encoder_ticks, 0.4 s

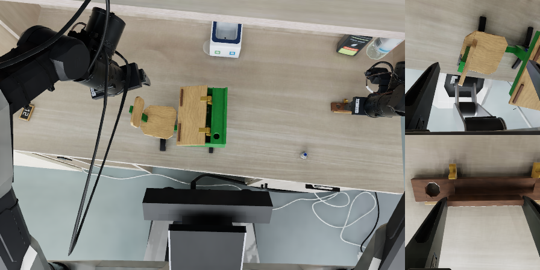R joints -17 132 -79 6 7 -14, 435 -462 27, 27 -1 -96, -4 -100 0, 71. L joints -24 113 -101 49 3 -36, 403 171 224, 20 -16 -97, 21 -96 20, 85. Camera 152 -2 830, 23 0 -97, 2 -100 0
1854,3545,1147,2111,2130,1893,71,1770,3336,895,2610,2077,1636,85

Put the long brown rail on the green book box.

1852,3526,1163,2116,2130,1893,31,1770,3336,895,2610,2077,1636,86
